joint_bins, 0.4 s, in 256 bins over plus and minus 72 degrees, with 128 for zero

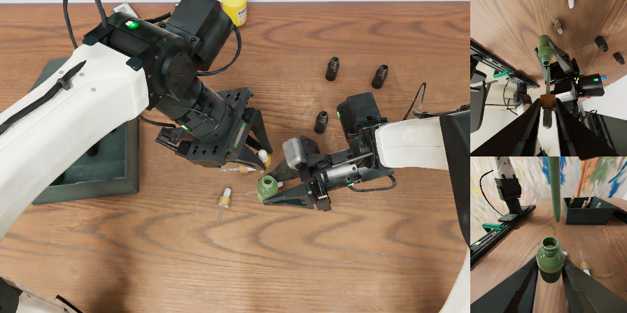R joints 15 111 50 -21 -75 -81, 250 -15 90, -21 94 -26, 98 21 -3, 33. L joints -28 94 81 -64 37 -103, 250 0 210, -13 -61 -78, 95 -31 9, 22. Camera 6 -4 711, 44 7 -90, 5 -100 -5

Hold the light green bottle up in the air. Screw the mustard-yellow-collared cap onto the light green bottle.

128 128 127 130 127 128 53 128 128 128 128 129 128 26
